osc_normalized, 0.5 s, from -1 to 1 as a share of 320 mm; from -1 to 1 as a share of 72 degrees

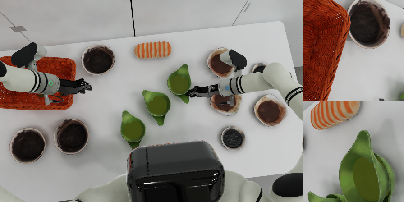R 321 -158 55, 10 67 -74, -13 -73 -67, 16. L 345 203 179, 9 -47 -88, 16 -87 47, 22. Camera 98 12 1032, 21 -2 -98, -10 -99 0

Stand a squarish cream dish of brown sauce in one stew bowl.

[0.045, -0.093, 0.060, -0.255, -0.087, 0.126, 0.27, 0.000, -0.001, -0.001, 0.001, 0.000, -0.003, 0.25]
